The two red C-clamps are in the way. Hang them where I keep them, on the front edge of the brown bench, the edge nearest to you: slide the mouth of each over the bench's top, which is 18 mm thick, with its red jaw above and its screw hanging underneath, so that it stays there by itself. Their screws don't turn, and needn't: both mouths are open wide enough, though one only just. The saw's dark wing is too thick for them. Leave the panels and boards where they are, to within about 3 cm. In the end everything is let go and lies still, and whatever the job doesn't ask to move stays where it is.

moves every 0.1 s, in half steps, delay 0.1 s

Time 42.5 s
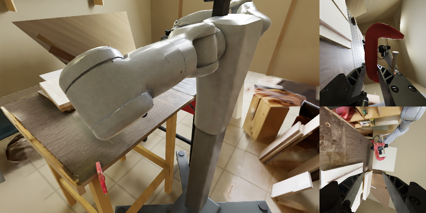C533 R499566477445532422486405471043e605520508 L484581427534501594519402494024e481531309

R502498506 L491528439489480517490
L490530440488480515490
Re491476497 L491530442489480512490
Re488472496 L493532438488478515490
L494530439490480514490
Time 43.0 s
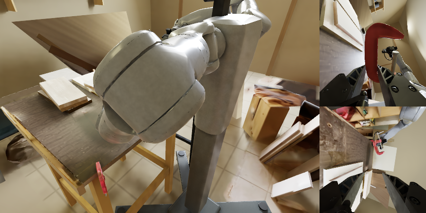C533 R500565478445532423486405471043e604516507 L482588412517514598533406507024e497525301

L494530439490480514490
L494532435488476515490
Re490474495 L496528443489478512490
Re487468494 L498528442487480513490e542466502
L497532437485478514490e543466503
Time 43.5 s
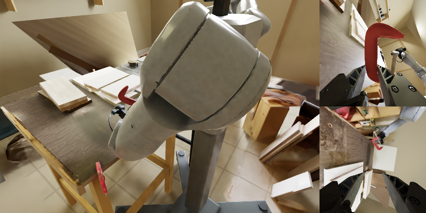C533 R500566478445532423486405471043e603513506 L480595398497523597543413523024e511517299

L500528445488480510490
L500526445486478511490
Re486472493 L499530436484474515490
Re483466492 L500524452488482510490
L500524452486480511490
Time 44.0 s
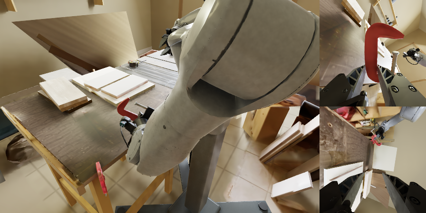C533 R500566478445532423486405470043e601510506 L479601384475533591548422541024e522511300

L500528441482474516490
L501532432479470516490
Re482470490 L501530435479470516490
Re479466490 L497528440479468516490
L497528444479468516490
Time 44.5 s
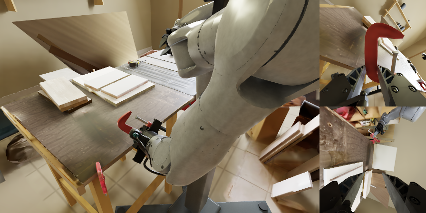C533 R500566478445532423486405470043e599507505 L479608369450541576546438564024e532509301

L496528450480470518490
L494528451480470518490
Re479470490 L494528451479470516490
Re475466488 L494528451479468516490
L493526452479468516490
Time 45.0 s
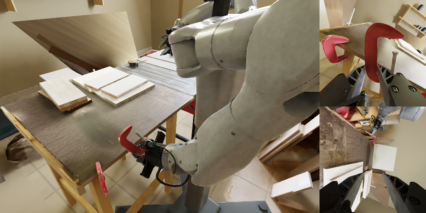C533 R500566478445532423486405471043e596503504 L477616356426544551534460585024e544514303

L494526454481468515490e584550526
L492524455479468516490e591556537
Re478474488 L491524453479466516490
Re474470486 L492524455479468516490
L492524455479468516490
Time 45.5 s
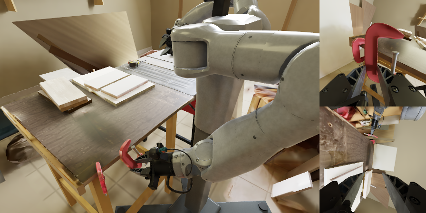C533 R500566478445532423486406470043e594500502 L475622344410540520513482597024e562527310

L492524458482468516490e568576561
L491522461482468516490e561580568
Re478476488 L488522460482466516490
Re474474486 L484520465482466516490
L490512480490478511490
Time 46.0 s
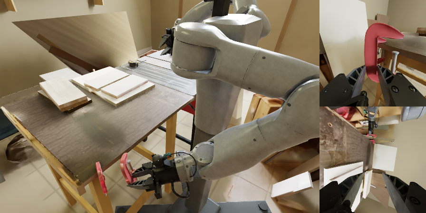C533 R500566478445532423486405470043e591497501 L472628334405527488488500599024e576545324

L489510486492482510490
L487508480489480512490
Re481482489 L485510484490480511490
Re477480486 L492506491495488508490e489530505
L491502494497490507490e484524494
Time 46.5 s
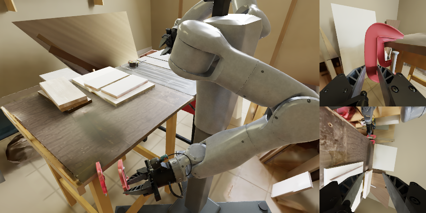C533 R500566478445532423486406470043e588495500 L469631330406517470471506595024e579559334

L489502498494492506490
L490502499494492506490
Re481484489 L492504495496490505490
Re478484488 L491504494496490505490e484524498
L492502495496490505490e481522493
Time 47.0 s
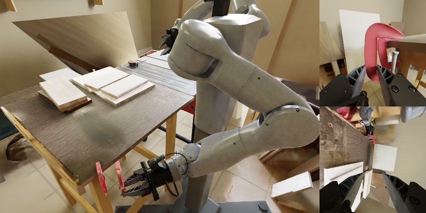C533 R500566478445532423486406470043e586493498 L467632329408512462462508592024e576565336

L490502499496494505490
L494500502
hold
L502498496
L502498496
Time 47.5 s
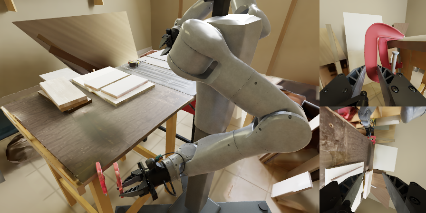C533 R500566478445533423486406470043e584492498 L466632329410509458459509591024e574568336

L501498497
hold
hold
hold
L497502509499500503490
L493506522502498506490
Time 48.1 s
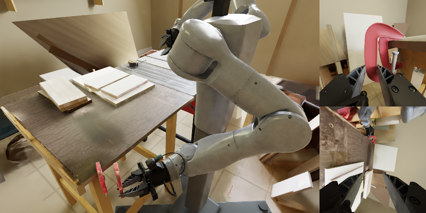C533 R500566478445533423486406470043e584492498 L466632329410508458459509591024e574569336

L490506528
L487506532e484518498
L486506533506500501490e480518491
L480506539507502503490
L488504525
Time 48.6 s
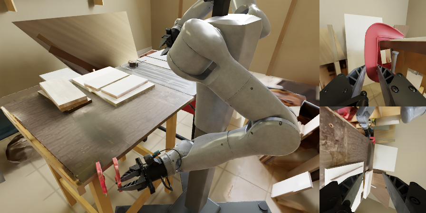C533 R500566478445533423486406470043e584492498 L463633336410507457457506590024e571573337

L491504520504502502490
L493506522506500501490e487510494
L492506524e487512494
L488504522503502501490
L493502514
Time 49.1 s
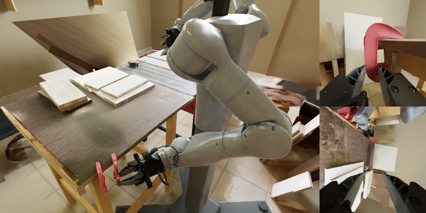C533 R500566478445533423486406470043e584492498 L461634340410507457457502590024e569576337

L494502513503502501490
L494504513506502501490
L494504513
L494502513504500502490
L494502513
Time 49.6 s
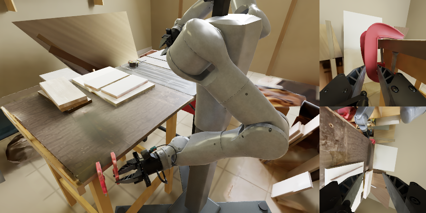C533 R500566478445533423486406470043e584492498 L460635343410507457457499590024e568578338

L497502509e491504494
L501502504e493500490
L498500504
hold
hold
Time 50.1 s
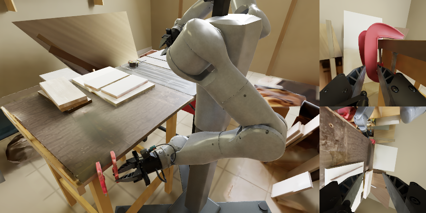C533 R500566478445533423486406470043e584492498 L459635344410507457457498590024e567579338

hold
L499502503500502500515
L501500502500502500515
L502500499500500500512
L502504499
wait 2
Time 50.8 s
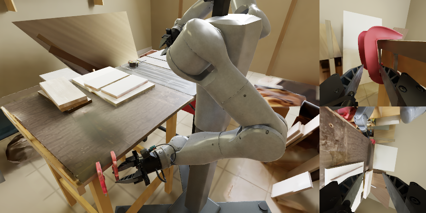C533 R500566478445533423486406470043e584492498 L459635344410506458457497590037e567579337

hold
L512500507
L520500513
L533502517
L540502517
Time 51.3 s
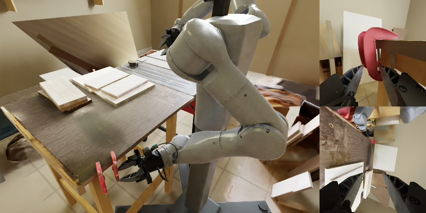C533 R500566478445533423486406470043e584492498 L462635346410506458457498590037e568578338

L549504499
L551504483e512470478
L536504482e504478473
L524496489503506493500
L524488489503508491500
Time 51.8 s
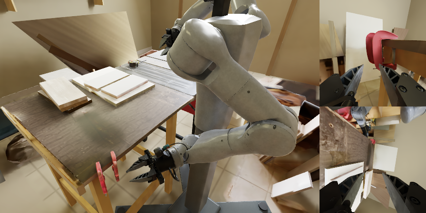C533 R500566478445533423486406470043e584492498 L471635345410508458457497590037e571573337

L524484489502508492500
L520490490502506492500
L510494493501504494500
L508484495503510491500
L511474495507514481500
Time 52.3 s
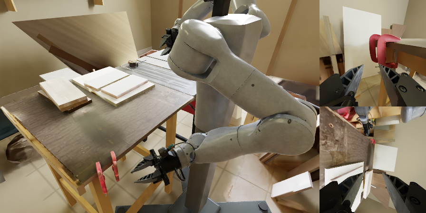C533 R500566478445533423486406470043e584492498 L476632343408515463462497592037e573564330

L508478495503510486500
L502490499
hold
hold
hold
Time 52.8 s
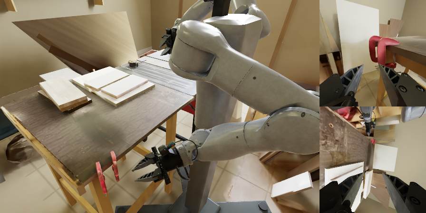C533 R500566478445533423486406470043e584492498 L477629342408522468466498594037e572556324

hold
hold
hold
hold
hold
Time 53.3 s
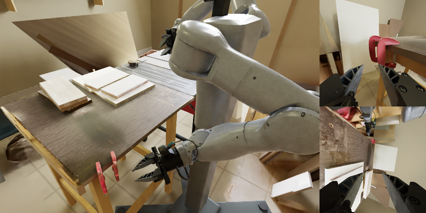C533 R500566478445533423486406470043e584492498 L477629342408522468467498594037e572556323

hold
hold
hold
hold
hold
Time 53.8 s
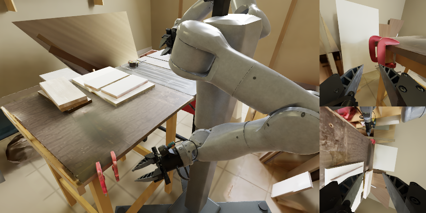C533 R500566478445533423486406470043e584492498 L477629342408522468467498594037e572556323

done
